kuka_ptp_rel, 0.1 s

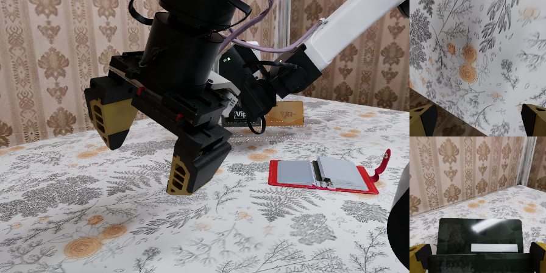R joints 46 146 104 5 86 35, 486 -40 103, 76 -65 -5, -65 -76 4, 84. L joints 13 67 44 -43 -1 87, 255 367 110, 39 11 -91, -88 -24 -41, 75. Camera -8 536 228, 69 -65 -30, -69 -73 0

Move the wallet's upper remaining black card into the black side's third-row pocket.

R: PTP_REL {A1 0.01, A2 -0.20, A3 -1.31, A4 3.88, A5 -0.14, A6 -2.53}
R: GRIP(93.8)
L: GRIP(75.7)
